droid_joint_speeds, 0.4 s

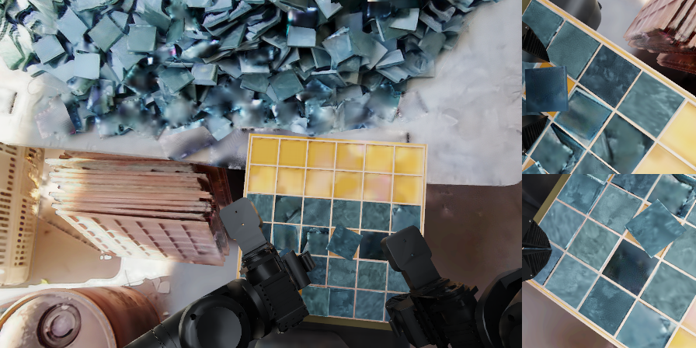R joints 13 -37 40 -111 -56 64 -33, 111 -153 12, 3 11 -99, 48 -87 -9, 0. L joints 10 20 -51 -94 86 4 63, 157 34 -10, 10 -7 -99, 51 -85 11, 57. Camera 149 32 770, 23 7 -97, 5 -100 -6

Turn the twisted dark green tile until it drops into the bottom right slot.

[-0.34, -0.12, 0.37, 0.00, 0.20, 0.17, 0.42, 1.00, -0.17, 0.08, -0.20, 0.04, -0.13, 0.26, -0.01, 0.38]
